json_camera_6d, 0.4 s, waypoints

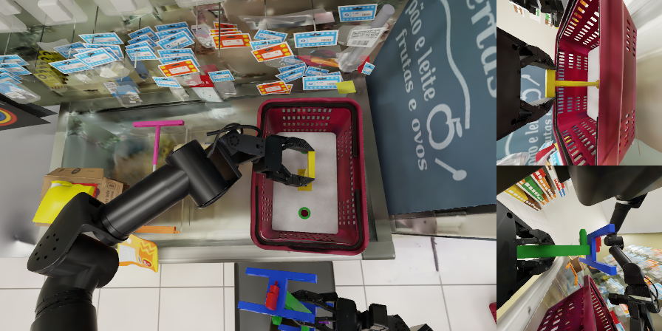R 114 369 667, -97 -14 19, 22 -78 58, 29. L 164 0 664, 88 17 45, 6 -97 23, 72. Camera 882, -13 -23 -96
{"right": {"position": [0.114, 0.369, 0.667], "rotation": [-0.067, -0.610, -0.789, 0.225, -0.780, 0.584], "gripper": 0.029}, "left": {"position": [0.164, 0.000, 0.664], "rotation": [-0.478, 0.177, 0.860, 0.063, -0.970, 0.234], "gripper": 0.072}}

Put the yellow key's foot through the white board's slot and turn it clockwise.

{"right": {"position": [0.114, 0.369, 0.667], "rotation": [-0.068, -0.611, -0.788, 0.224, -0.779, 0.585], "gripper": 0.000}, "left": {"position": [0.165, 0.002, 0.667], "rotation": [-0.480, 0.177, 0.859, 0.063, -0.970, 0.236], "gripper": 0.031}}
